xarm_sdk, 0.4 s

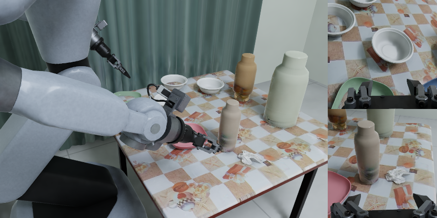R 299 -342 139, 78 18 -60, 24 -97 3, 90. L 253 194 151, 55 -38 -74, -26 -92 28, 60. Camera -108 -840 620, 40 76 -51, 89 -46 0
right.set_servo_cartesian([298.9, -342.3, 138.7, 177.4, -53.3, 16.2])
right.set_gripper_position(850)
left.set_servo_cartesian([253.4, 193.7, 150.6, 159.2, -37.2, -2.6])
left.set_gripper_position(568)

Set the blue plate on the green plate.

left.set_servo_cartesian([159.8, 195.4, 151.3, 152.8, -27.3, -4.4])
left.set_gripper_position(381)
